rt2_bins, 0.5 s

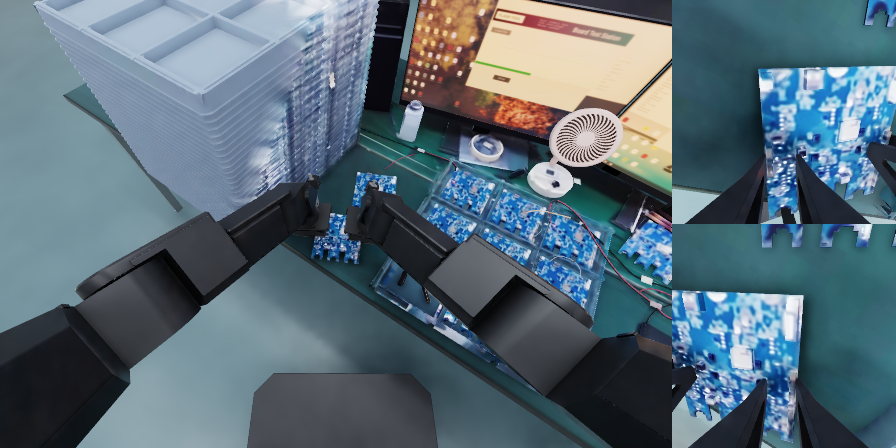R 562 -27 31, 12 22 -97, -10 -97 -23, 23. L 574 68 31, 6 -24 -97, -13 -96 23, 23. Base. Camera 216 25 677, 51 0 -86, 1 -100 0

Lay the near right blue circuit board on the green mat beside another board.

0 130 134 119 131 127 127 200 129 121 119 125 128 128 199 128 128 128
